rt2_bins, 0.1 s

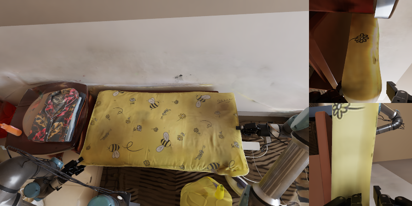R 484 -278 504, 0 100 0, 10 0 100, 25. L 242 626 509, 68 -73 -7, 10 0 100, 76. Camera 19 20 1687, 46 16 -87, 9 -99 -13

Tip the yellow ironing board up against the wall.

0 128 128 130 128 131 128 255 128 128 133 128 130 128 150
